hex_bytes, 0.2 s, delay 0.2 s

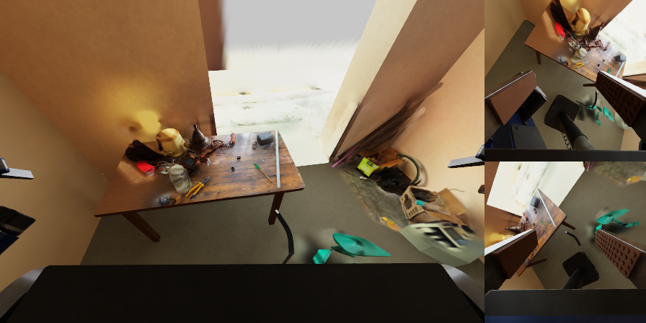R 513 301 237, -9 83 56, 73 43 -52, 75. L -527 312 220, -1 83 55, 81 -32 49, 75. Base. Camera 973, 0 72 69, 100 0 0

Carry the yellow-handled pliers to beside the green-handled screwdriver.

8008008008008008000008008008008008008000008838077ED
